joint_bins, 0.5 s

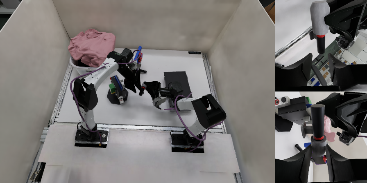R joints 26 91 27 64 -57 -77, 286 -24 191, 11 99 0, 23 -3 97, 32. L joints -30 108 101 -75 43 -24, 238 25 225, -23 -65 -72, -6 -73 68, 40. Camera -200 26 988, 49 0 -87, 4 -100 2

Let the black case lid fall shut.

128 128 128 128 128 128 43 123 127 117 142 128 121 119
